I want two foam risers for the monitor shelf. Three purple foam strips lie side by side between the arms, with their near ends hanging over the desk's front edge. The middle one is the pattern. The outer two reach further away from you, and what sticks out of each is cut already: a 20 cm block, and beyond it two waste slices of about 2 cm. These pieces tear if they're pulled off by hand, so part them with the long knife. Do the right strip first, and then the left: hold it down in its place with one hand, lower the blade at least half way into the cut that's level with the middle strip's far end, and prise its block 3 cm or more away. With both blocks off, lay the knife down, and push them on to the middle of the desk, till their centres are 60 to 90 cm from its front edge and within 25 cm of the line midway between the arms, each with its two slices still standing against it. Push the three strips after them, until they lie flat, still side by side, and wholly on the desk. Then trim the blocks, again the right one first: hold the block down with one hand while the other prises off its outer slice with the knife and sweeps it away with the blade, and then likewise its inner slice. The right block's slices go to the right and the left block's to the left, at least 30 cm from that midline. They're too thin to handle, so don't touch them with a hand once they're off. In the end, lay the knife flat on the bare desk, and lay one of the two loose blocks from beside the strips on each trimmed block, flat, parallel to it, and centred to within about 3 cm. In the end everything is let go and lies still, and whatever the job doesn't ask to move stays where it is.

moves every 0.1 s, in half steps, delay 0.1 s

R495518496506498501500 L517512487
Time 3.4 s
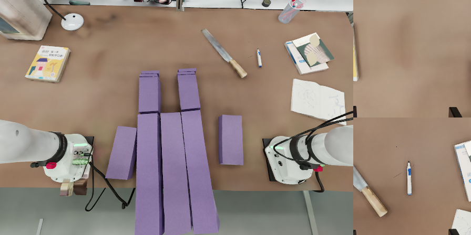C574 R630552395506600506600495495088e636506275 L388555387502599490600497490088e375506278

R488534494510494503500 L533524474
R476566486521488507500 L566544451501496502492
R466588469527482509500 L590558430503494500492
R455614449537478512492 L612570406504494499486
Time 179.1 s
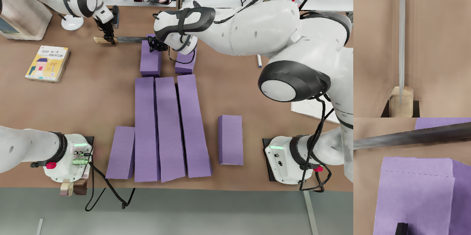C574 R466658397436575518577562516000e575564304 L406670422499600499510499401020e392537323

R496520495 L514488436498456501490
R496518495 L517486437501456502490
R496520495 L518486441501456502490
R496518495 L520488444504456502490
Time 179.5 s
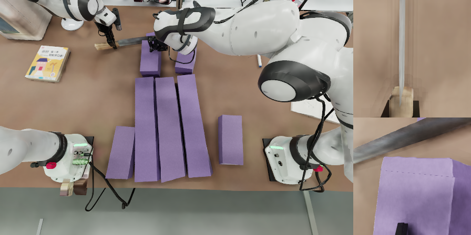C574 R466658397436575518577562516000e575564304 L409670413499600496528496404020e394534320

R496520495 L519490450506458501490
R496520495 L520492454506458501490
R496520495 L523492454506458501490
R496520495 L525490458506456501490
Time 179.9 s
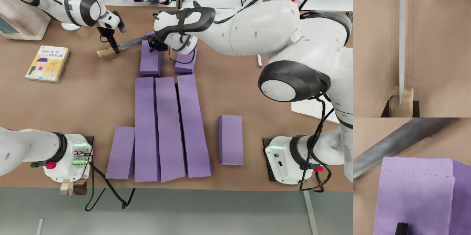C574 R466658397436575518577562516000e575564304 L414670404499600495549496413020e397530315

R496520495 L528490461506456501490
R496518495 L529490465506458501490
R496520495 L531490468506458501490
R496520495 L532490473506458501490
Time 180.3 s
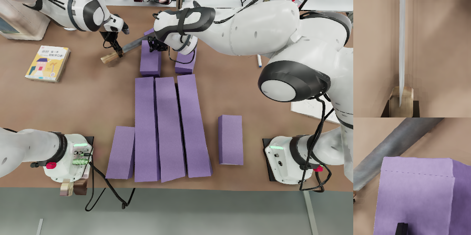C574 R466658397436575518577562516000e575564304 L419670397500600495566496425020e399527311

R496520495 L534490476506458501490
R496518495 L536490477506458501490
R496520495 L537490482506458501490
R496520495 L531490488506462501490
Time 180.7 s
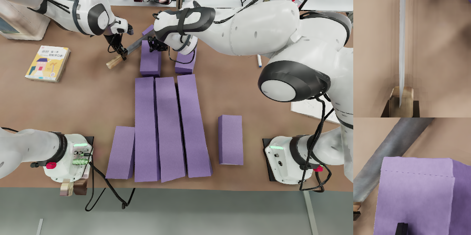C574 R466658397436575518577562516000e575564304 L425670392500600494580497440020e402526308

R496520495 L524490494506466501490
R496520495 L497490510507470499490
R496520495 L476490521507474499490
R496520495 L458490530506476501490
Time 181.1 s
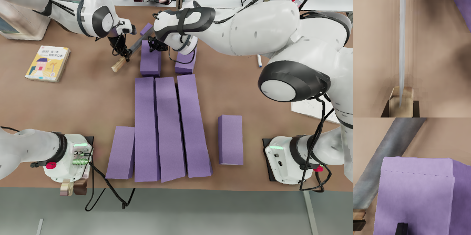C574 R466658397436575518577562516000e575564304 L428669390501600495587497452020e404526307

R496520495 L451488535506476501490
R496520495 L451490535506476501490
R496520495 L453492534504476499490
R496518495 L453492534504476499490
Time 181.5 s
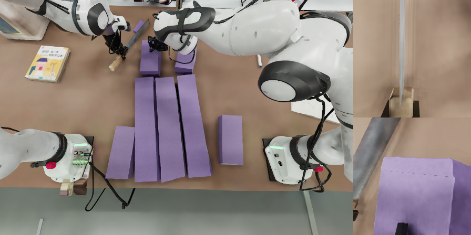C574 R466658397436575518577562516000e575564304 L421669393500600496592498461020e403526307

R496520495 L453494534504476499490
R496520495 L452494532504476499490
R496520495 L452494532503476500490
R496520495 L450494531503478500490
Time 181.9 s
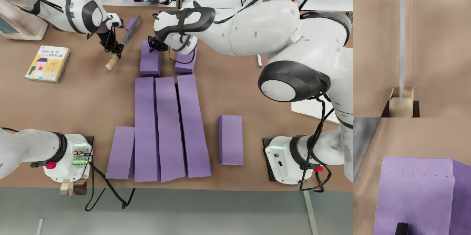C574 R466658397436575518577562516000e575564304 L414668396501600496596498471020e401526308

R496520495 L450494531503478500490
R496520495 L454496528503478500490
R496520495 L455496527503478500490
R496520495 L458496525503480500490e483502511
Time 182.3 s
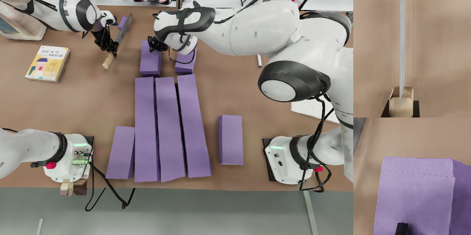C574 R466658397436575518577562516000e575564304 L408668398502600497598498480020e399526309

R496518495 L462498522503482500490e484502512
R496520495 L472498519503486500490
R496520495 L485496517503492500490
R496520495 L497496515
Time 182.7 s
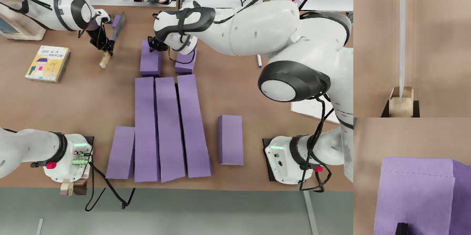C574 R466658397436575518577562516000e575564304 L403668399502600497599498486020e397526310

R496520495 L501496514
R496520495 L501496514
R496520495 L501496514
R496518495 L499496516
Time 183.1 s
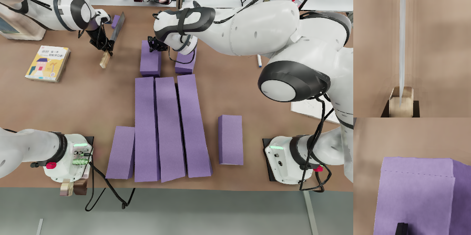C574 R466658397436575518577562516000e575564304 L403668399502600497599498487020e397526310

R496520495 L498496514
R496520495 L497498512
R496520495 L497498510
R496520495 L496500505
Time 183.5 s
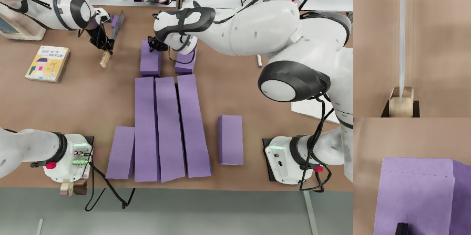C574 R466658397436575518577562516000e575564304 L403668400502600498599497488020e397526310

R496520495
R496520495
R496520495
R496520495
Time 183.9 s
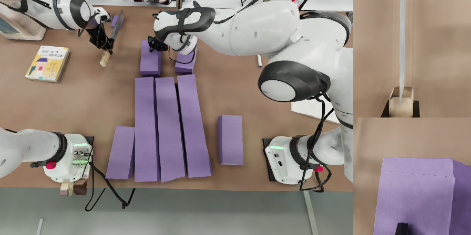C574 R466658397436575518577562516000e575565304 L403667401502600498599498488020e397526310

R496520495
R496520495
R496520495
R496520495
R496518495
R496520495
R496520495
R496520495
R496520495
R496520495 L518496497498500501490
R496520495 L534488491496500501490
